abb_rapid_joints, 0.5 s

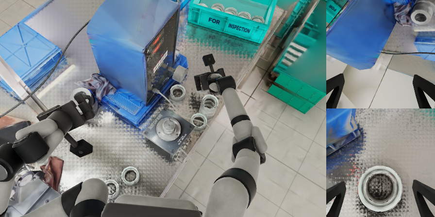R joints -40 19 -30 -63 34 43 -10, 647 -170 61, 59 25 -77, 39 -92 0, 89. L joints 41 74 126 -140 31 -35 -91, 281 238 446, 78 -4 -62, -29 86 -42, 89. Camera -38 -20 1115, 44 3 -90, 7 -100 1
T_ROB_R: MoveAbsJ [-39.8,19.2,-30.0,-63.3,33.5,42.8,-10.4], vmax, fine, tool0;
T_ROB_R: g_MoveTo 89.1;
T_ROB_L: MoveAbsJ [40.6,73.7,125.6,-139.5,31.4,-35.5,-90.6], vmax, fine, tool0;
T_ROB_L: g_MoveTo 88.7;

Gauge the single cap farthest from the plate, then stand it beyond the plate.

T_ROB_R: MoveAbsJ [-39.1,15.6,-28.7,-56.5,28.8,38.4,-12.9], vmax, fine, tool0;
